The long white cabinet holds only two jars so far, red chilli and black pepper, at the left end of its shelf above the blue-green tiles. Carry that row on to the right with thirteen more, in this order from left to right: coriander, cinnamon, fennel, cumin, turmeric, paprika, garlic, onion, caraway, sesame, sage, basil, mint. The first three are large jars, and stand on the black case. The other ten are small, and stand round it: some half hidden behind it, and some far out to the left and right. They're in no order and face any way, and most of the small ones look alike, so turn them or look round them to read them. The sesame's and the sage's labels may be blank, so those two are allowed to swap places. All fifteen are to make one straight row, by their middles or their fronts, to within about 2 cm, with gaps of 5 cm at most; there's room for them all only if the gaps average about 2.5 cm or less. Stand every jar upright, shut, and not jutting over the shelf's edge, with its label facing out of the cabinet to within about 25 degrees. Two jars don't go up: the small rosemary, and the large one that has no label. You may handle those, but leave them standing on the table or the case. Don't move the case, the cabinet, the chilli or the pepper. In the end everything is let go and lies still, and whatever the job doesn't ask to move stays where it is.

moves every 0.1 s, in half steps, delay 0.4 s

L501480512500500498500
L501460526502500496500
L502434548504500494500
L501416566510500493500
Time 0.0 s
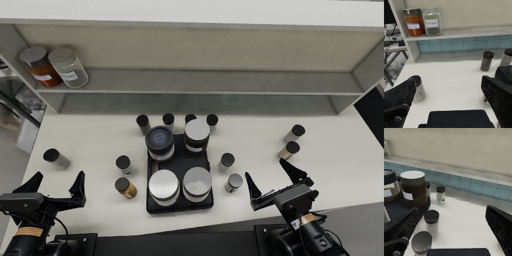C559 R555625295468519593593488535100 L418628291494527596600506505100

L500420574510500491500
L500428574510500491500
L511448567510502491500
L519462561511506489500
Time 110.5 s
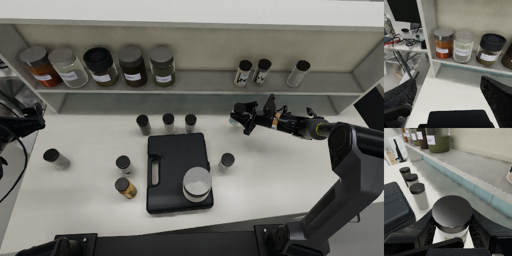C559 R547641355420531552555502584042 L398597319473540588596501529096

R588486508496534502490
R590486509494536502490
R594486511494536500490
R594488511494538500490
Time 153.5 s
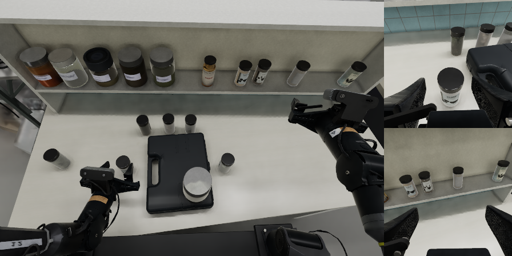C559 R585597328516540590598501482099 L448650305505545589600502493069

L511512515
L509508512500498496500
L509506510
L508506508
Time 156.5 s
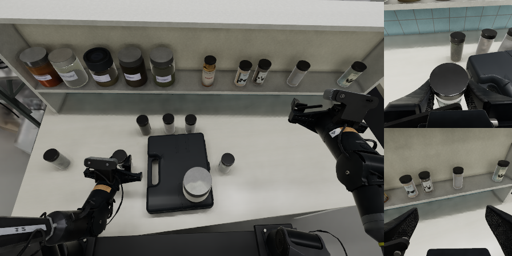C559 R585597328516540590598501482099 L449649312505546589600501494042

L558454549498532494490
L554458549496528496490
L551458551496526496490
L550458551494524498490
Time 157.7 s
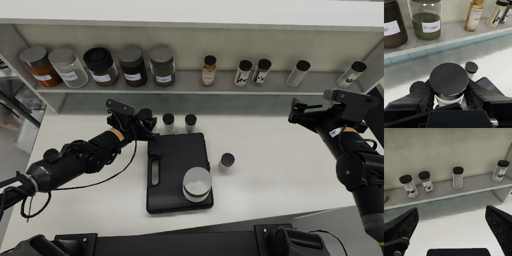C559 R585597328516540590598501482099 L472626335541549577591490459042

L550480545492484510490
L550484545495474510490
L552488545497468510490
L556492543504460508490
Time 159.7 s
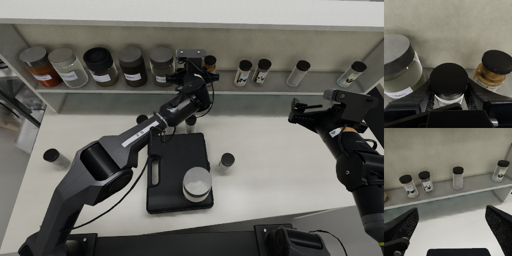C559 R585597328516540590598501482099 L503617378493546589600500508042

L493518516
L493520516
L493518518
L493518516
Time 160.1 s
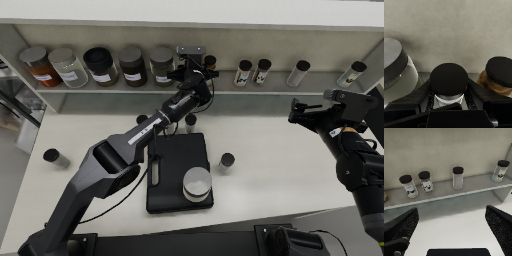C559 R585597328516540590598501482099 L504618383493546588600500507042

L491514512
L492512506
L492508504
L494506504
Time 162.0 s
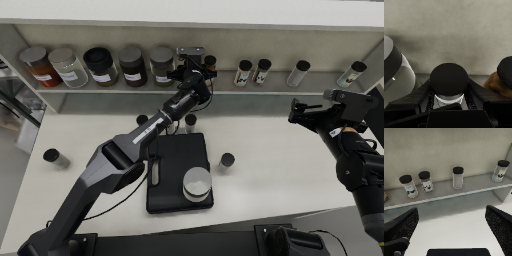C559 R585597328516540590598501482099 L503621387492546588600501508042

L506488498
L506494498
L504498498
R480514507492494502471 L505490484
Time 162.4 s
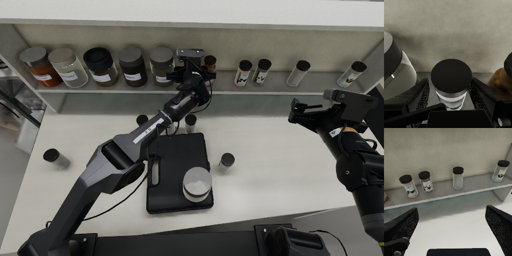C559 R585597328516540590598501482099 L502623387490546588600503509059

R457528514486488505471 L508484468498502498500
R439540519478484507482 L507472448
R429544518474484507500 L511460432
R427548520472486507500 L512452425
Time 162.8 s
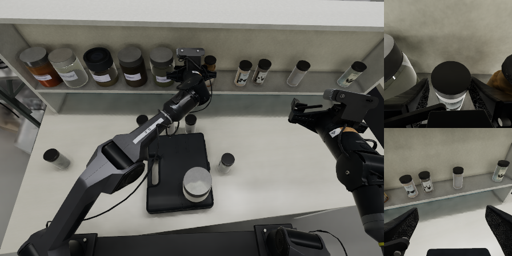C559 R585597328516540590598501482093 L502622387491546588600503509059

R427548518472488505500 L510452424504500500500
R429544516474488505500 L489456431
R429542516476490505500 L467460436500498502500
R427542514476492503500 L443466447496498502540
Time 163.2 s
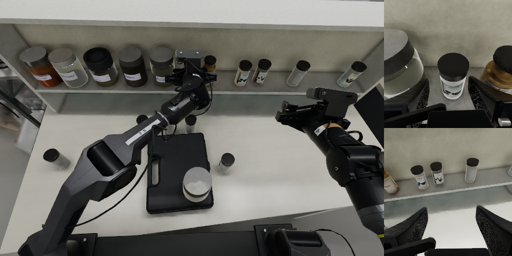C559 R575602330507549587600503490070 L502619379491548587600503509059

R427544514476492501500 L430470456494498500540
R427542512476494501500 L422474464494498500526
R427542512478494499500 L419480470494500498507
R427542510480496499500 L421484470494502498500
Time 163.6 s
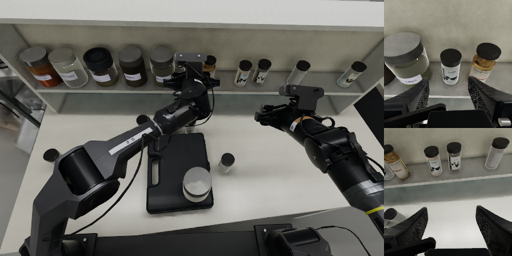C559 R563609333499561580600504498070 L501612368492548588600503507066

R427542508480498499500 L423486470494502498500
R427542508480498497500 L423486470494504498500
R427542508482500497500 L425488470494504500500
R429542508482500495500 L426488468494504500500
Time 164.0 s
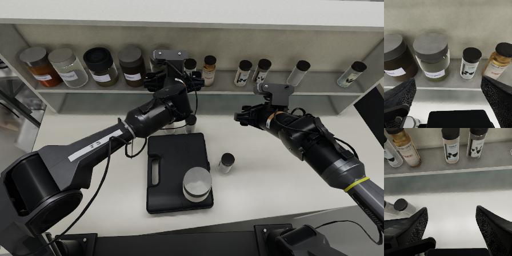C559 R552615335495569572600505502070 L490608362491550586600503508099

R429542508484500495500 L426490468
R430542506484500495500 L426490468
R430544506486502495500 L424492468498502500500
R432544507486502493500 L424492468498502498500
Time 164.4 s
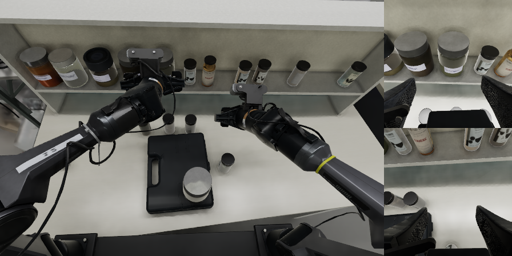C559 R538623337494576564600505504070 L476604356493554584600501508099

R432544507486502493500 L424492468
R432544505488502493500 L426494468
R432544505488502493500 L426494468
R436548507490504494500 L428496468
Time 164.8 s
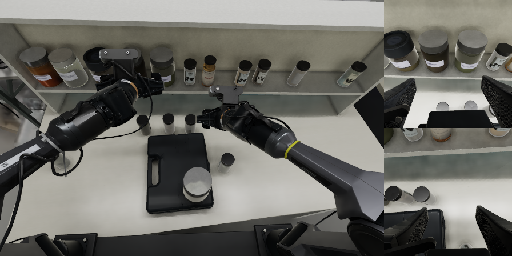C559 R527629338494581559600505504070 L464602352493555583600501508099

R439552513490504494500 L428496466
R455558522492504494500 L428496466502502500500
R466564530494502494500 L428496466502500498500
R483546523 L428498464504498500500
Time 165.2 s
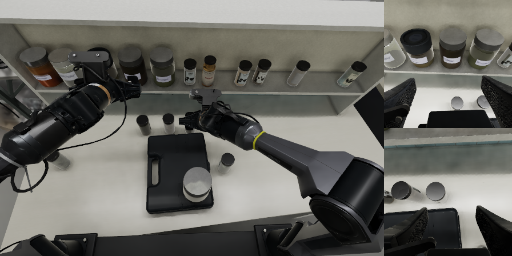C559 R513637339496585553600503504070 L450600346494555583600499508099

R491522514 L428498464504498500500
R496502508 L430498462506498500500
R496496506 L430498464508496500500
R496498504 L432498462508494502500
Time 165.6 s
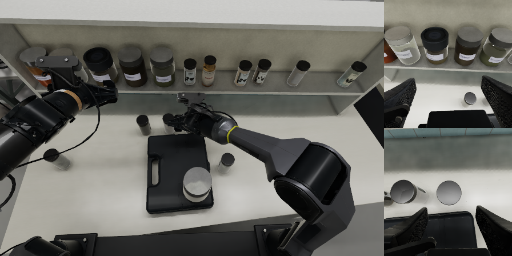C559 R506645342498587550600500503070 L438599341494555583600499509099

R496498504 L430498462508494502500
L430498460510492505500
L430498460512490505500
L436498463512490505500
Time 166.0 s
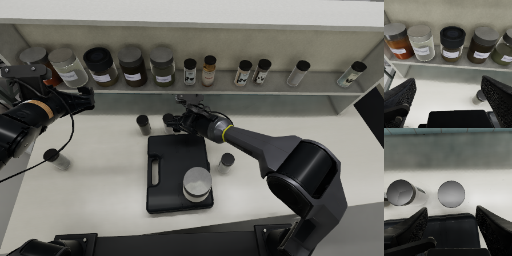C559 R505648343499587549600499503070 L424598334491553585599498512099

L444498467510490505500
L455498474510492505500
L473498485506494502500
L479498487506494502500
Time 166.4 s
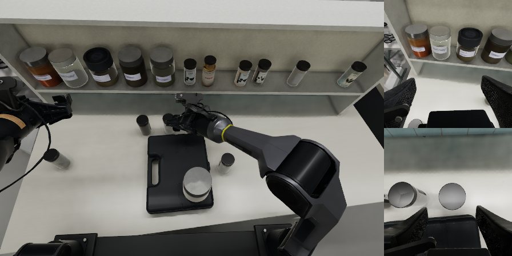C559 R505648344499587549600499503070 L411598327484548586598499518099

L479498487506494502500
L479500487506494502500
L481500489506496502500
L484500491506496502500
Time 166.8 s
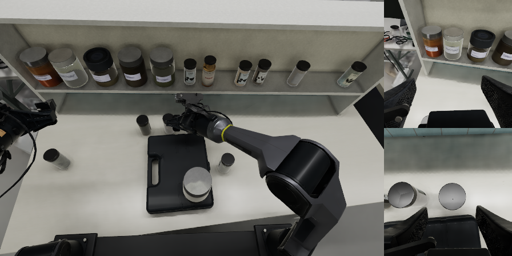C559 R505648344499587549600499503070 L404598323479545587597501523099

L484498491504496502500
L484498491504496502500
L484500491504496500500
L490502495
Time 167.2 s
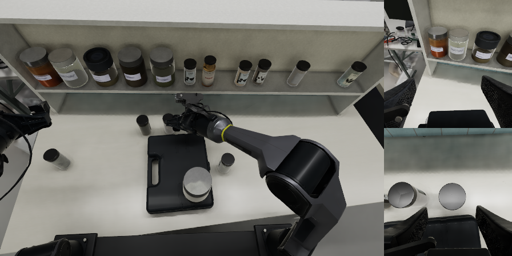C559 R505648344499587549600499503070 L401598321476543587597501526099

L496500498
hold
hold
hold
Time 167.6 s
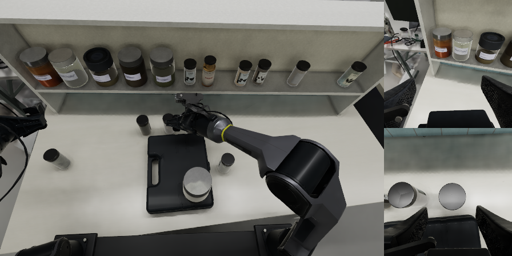C559 R505648344499587549600499503070 L399597319474542587596501528099

hold
R499516514
R498532530
R496540536
R496540540
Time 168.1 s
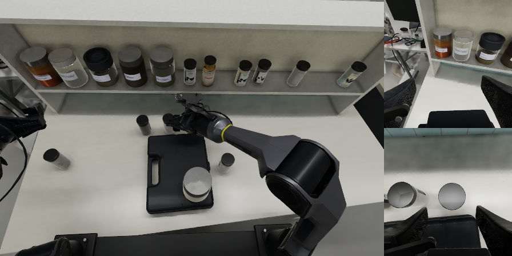C559 R505648344499587549600499503070 L398597319474541587596501528099

R494530534
R495522528504498504500
R495514522504498504500
R493508518504498504500
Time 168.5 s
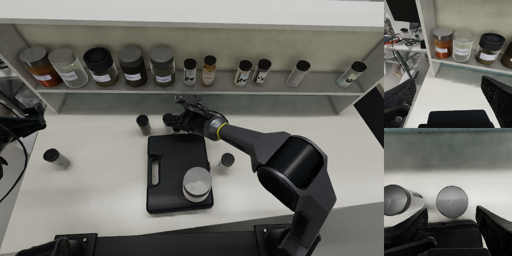C559 R505652346501588548600498503070 L398597319474541587596501528099

R493504514504500504500
R493504512
R495500510502500504460
R496498508502498504460
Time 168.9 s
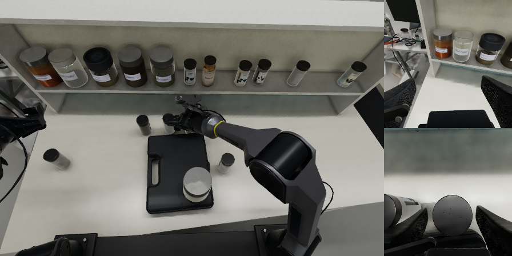C559 R505658351501588548600497503070 L398597319474541588596501528099

R496496508502498504460
R496498506502498504460
R494498506502498504460
R494498504502498504460
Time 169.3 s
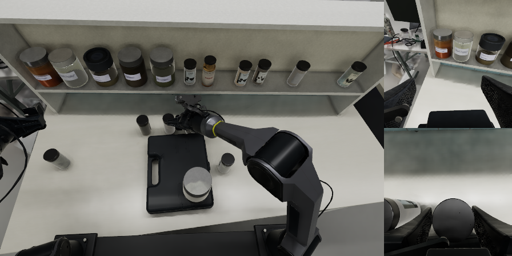C559 R505659351501587549600497502050 L398597319474541588596501528099

R496482502
R498468500
R500444500
R502422500
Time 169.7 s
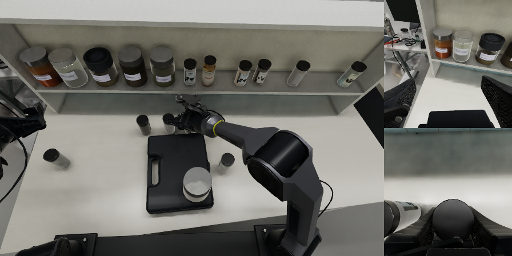C559 R505659352500587549600498502043 L398597319474541588596501528099

R504434500
R504458498
R506480496
R506488496
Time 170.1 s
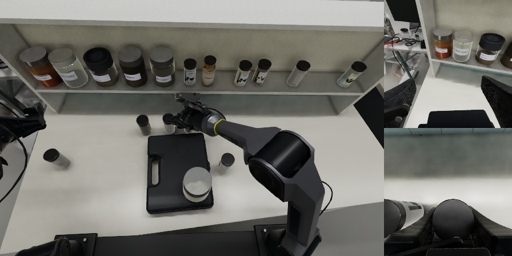C559 R504656352499587549600499504042 L398597319474541588596501528099

R504488498
R504488498
R504488498
R502490500
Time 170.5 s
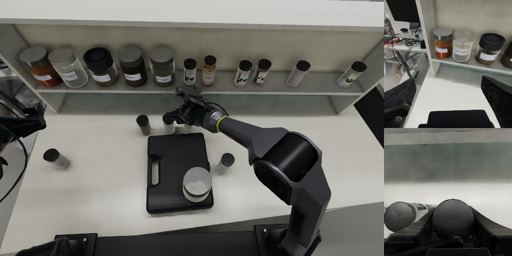C559 R504650353498587549600500504042 L398597319474541588596501528099

R500494500
hold
hold
hold
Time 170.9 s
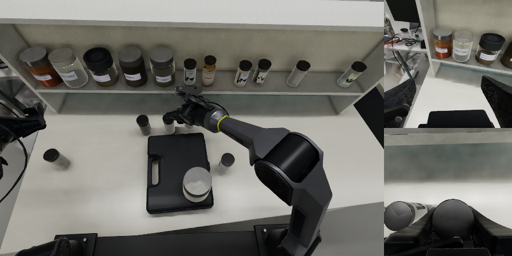C559 R504650352499587549600499503042 L398597319474541588596501528099

R526498507
R551498515
R575498516498498500490
R583500516
R582500510496496502490
R578500508
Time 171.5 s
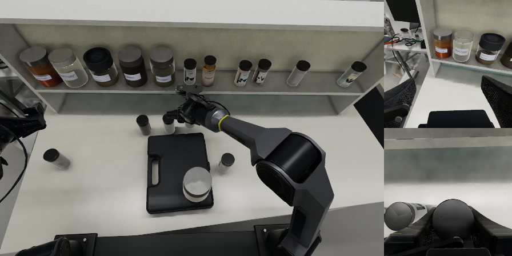C559 R505648353499587549600499503042 L398597319474541588596501528099

R576500506
R578500506
R578500504
R578500504
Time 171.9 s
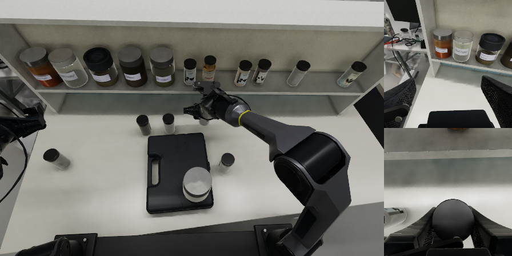C559 R519647355500588548600499503042 L398597319474541588596501528099

R578500504
R578500504
R578502502
R578504502
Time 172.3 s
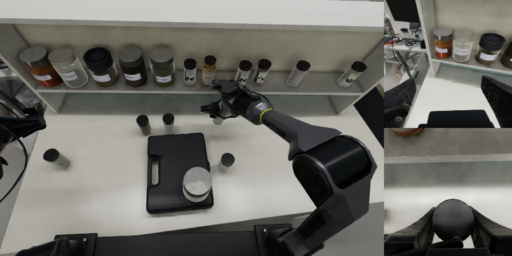C559 R533646356499589547600500503042 L398597319474541588596501528099

R578504500
R580506502504498500490
R580506502
R580506502506500498490
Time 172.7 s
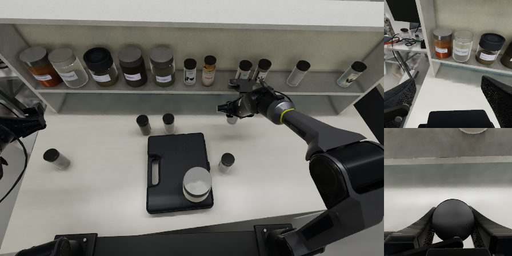C559 R546645356498589546600500503042 L398597319474541588596501528099

R576510502506502498490
R572514502506502500490
R554532505506500500490
R536544506
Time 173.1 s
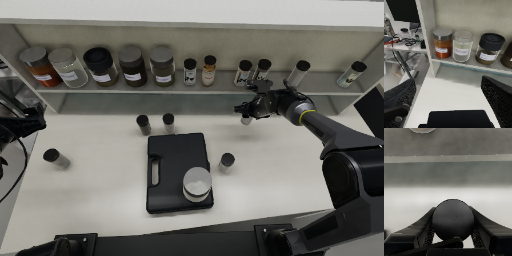C559 R562646356498589546600500504042 L398597319474541588596501528099

R520546505
R510548505
R504544502
R502540502
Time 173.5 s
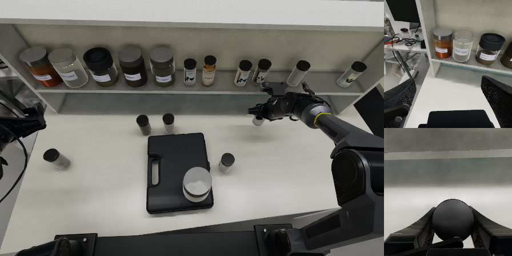C559 R573647356499587548600500503042 L398597319474541588596501528099

R502536502
R502534502
R502532502
R504532500
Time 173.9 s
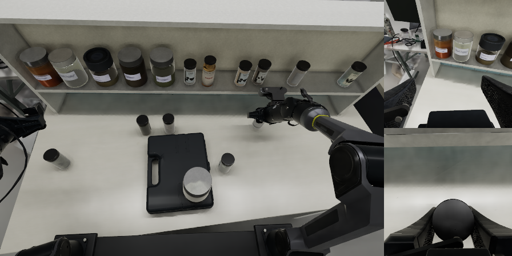C559 R575653356498587549600500504042 L398597319474541588596501528099

R504530500
R502524500
R502518500
R502516500
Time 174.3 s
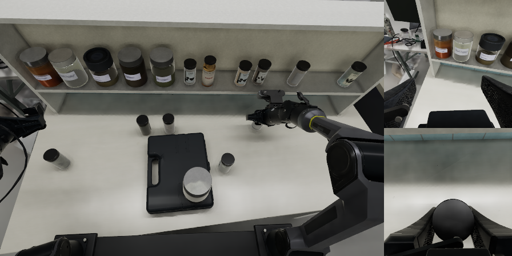C559 R574656356498587549600500505042 L398597319474541588596501528099

R502514500
R502514500
R502514500
R502512498
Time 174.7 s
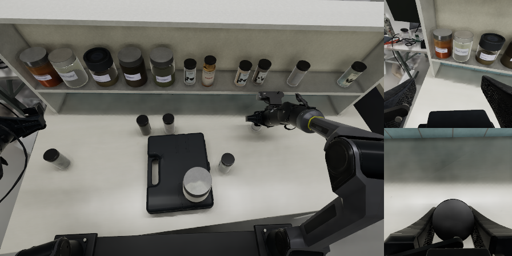C559 R575658357498587549600500505042 L398597319474541588596501528099

R502508498
R500508496
R500508496
R500508496
R500508496
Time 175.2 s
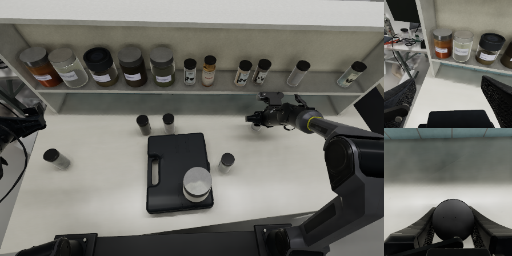C559 R575658357498586550600500504042 L398597319474541588596501528099

R500508496
R500506496
R500506496
R500506496
R500506496
R500506496
R500504496
R500504496
R500504496
R500504496
R500504498500502500519
R500504498498502500519
R500504498498502500517
R500486506
R499478510508500500500
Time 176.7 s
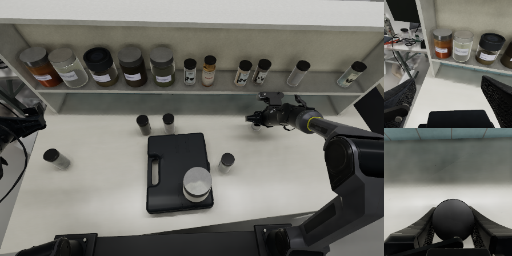C559 R575659357498586551600500504043 L398597319474541588596501529099

R497478510508500500500
R497482510506498498500
R500466496
R501452480
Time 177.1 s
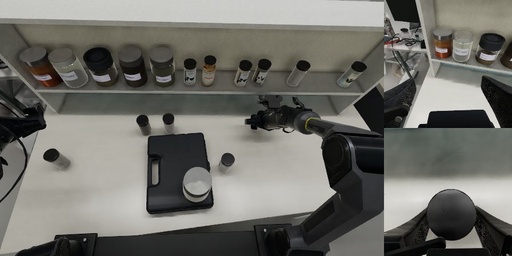C559 R575662355499588547600500503060 L398597319474541588596501529099

R500434458
R499428436
R499442436500502502500
R499460444504504504500
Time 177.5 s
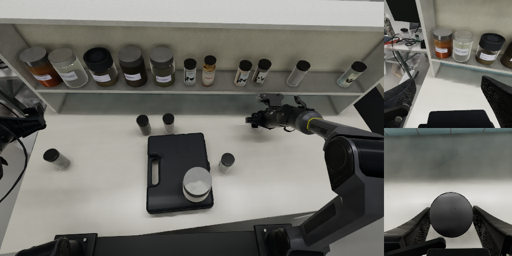C559 R575658356499587550600500503060 L398597319474541588596501529099

R498488464512508507500
R497506478518512507500
R494516492530516508510
R494516500536520506510
